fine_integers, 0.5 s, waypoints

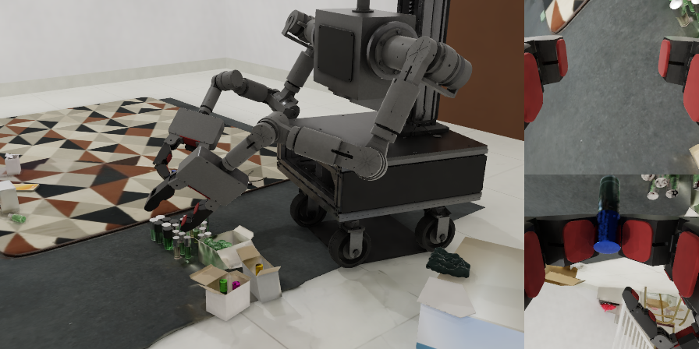R 594 -202 230, 55 54 -64, -79 58 -19, 2. L 657 53 227, 47 -57 -67, -77 10 -63, 106. Camera 941 1679 947, -32 -88 -34, -94 34 0
59449,-20178,22987,-11230,19799,2777,210,65655,5327,22695,-16461,22890,-12561,10600

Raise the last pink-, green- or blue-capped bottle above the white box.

37621,-16332,18356,-14427,19819,5118,0,65672,5624,22487,-16433,22882,-12565,10557
